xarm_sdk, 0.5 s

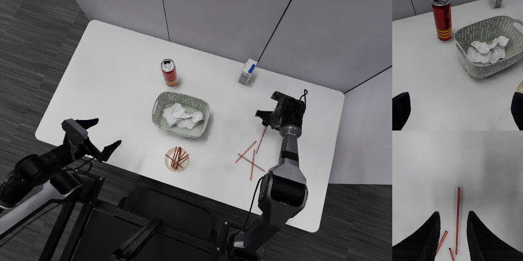R 443 -296 74, 3 0 -100, -6 -100 0, 25. L 198 222 227, 72 -31 -62, -39 -92 1, 99. Camera 147 -100 945, 20 7 -98, 32 -95 0
right.set_servo_cartesian([443.2, -295.6, 73.6, -179.9, -1.8, -3.2])
right.set_gripper_position(209)
left.set_servo_cartesian([198.1, 222.1, 226.7, 178.8, -51.5, -22.0])
left.set_gripper_position(843)

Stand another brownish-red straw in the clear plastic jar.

right.set_servo_cartesian([438.1, -299.6, 63.5, -180.0, -0.3, -3.6])
right.set_gripper_position(202)
left.set_servo_cartesian([198.1, 222.2, 226.7, 179.0, -51.5, -22.2])
left.set_gripper_position(848)
